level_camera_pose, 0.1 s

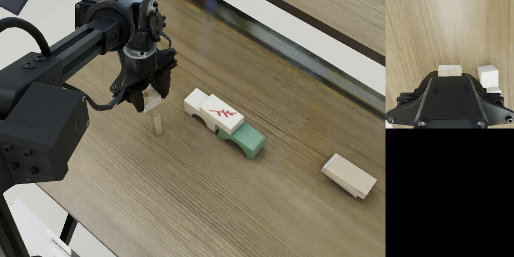R -61 535 373, 1 100 -2, 76 1 65, 29. Camera 617, 0 86 51, 100 0 0
R485634343501600498576501565029

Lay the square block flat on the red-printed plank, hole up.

R502629342503600498572499570000
